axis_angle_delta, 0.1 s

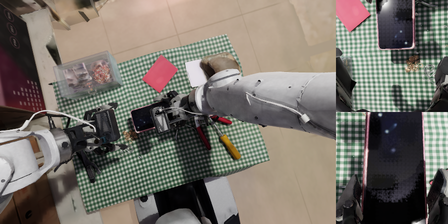R 397 -50 99, 3 72 -69, 100 0 5, 94. L 396 72 183, 5 -67 -74, -99 3 -10, 111. Camera 374 -71 683, 3 0 -100, -29 -96 -1

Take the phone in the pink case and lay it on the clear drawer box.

right position: 0.1 0.9 4.8; rotation: 0.68 -0.22 -0.70 2.8; gripper: 5.3
left position: 0.0 0.0 0.0; rotation: -0.67 0.29 -0.68 0.1; gripper: 11.2
